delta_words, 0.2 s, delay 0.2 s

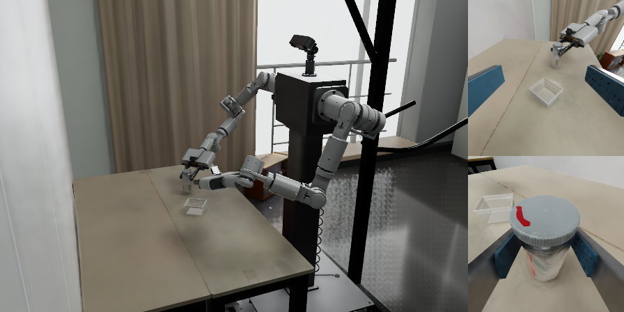R -238 818 1928, -37 41 -83, -91 0 40, 52. L -117 700 1622, -50 31 81, 85 0 53, 94. Camera 908, 0 34 94, 100 0 0

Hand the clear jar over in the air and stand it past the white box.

R down 5 tipaway 0 close 5 L right 0 open 1
